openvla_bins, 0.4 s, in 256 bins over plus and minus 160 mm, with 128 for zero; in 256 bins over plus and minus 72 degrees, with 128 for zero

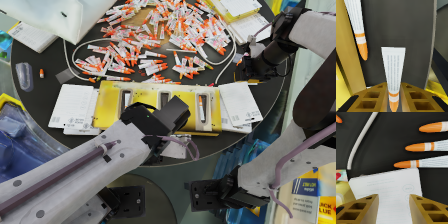R 265 -113 589, -12 27 95, 99 5 11, 33. L -51 106 510, -8 30 95, -6 95 -30, 13. Camera 568, 3 -37 -93

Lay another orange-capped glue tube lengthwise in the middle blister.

150 178 109 146 121 187 91 138 93 125 127 109 71 22
